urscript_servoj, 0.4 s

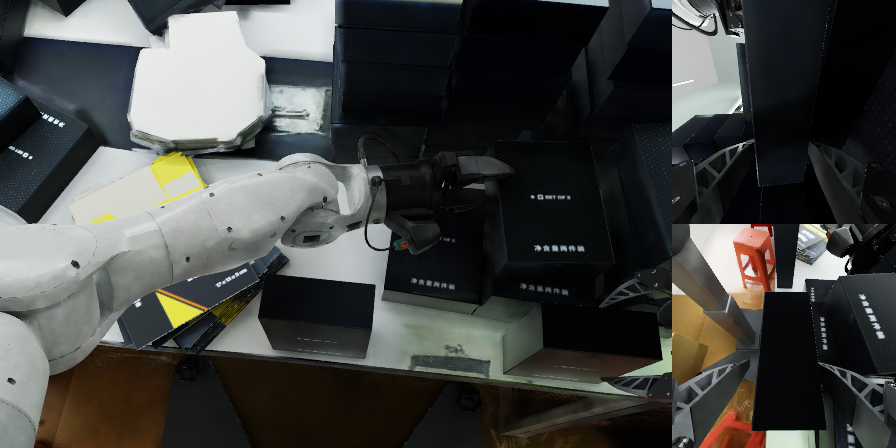R joints -152 -7 141 -103 28 -1 75, 294 -328 142, 0 55 -83, 100 0 0, 78. L joints 30 -74 4 -62 32 -21 18, 494 -195 136, 26 -96 -14, -4 13 -99, 55. Camera 120 -25 792, 41 4 -91, 10 -99 0
servoj([-2.6541, -0.1274, 2.4544, -1.8018, 0.4963, -0.0155, 1.3076]) # right
rq_move(5) # right
servoj([0.5188, -1.2992, 0.0741, -1.0863, 0.5534, -0.3595, 0.3070]) # left
rq_move(78) # left

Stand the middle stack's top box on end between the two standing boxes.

servoj([-2.6196, -0.1411, 2.5167, -1.8404, 0.5070, 0.0583, 1.3778]) # right
rq_move(0) # right
servoj([0.5160, -1.2760, 0.0755, -1.1065, 0.5570, -0.3703, 0.3101]) # left
rq_move(207) # left
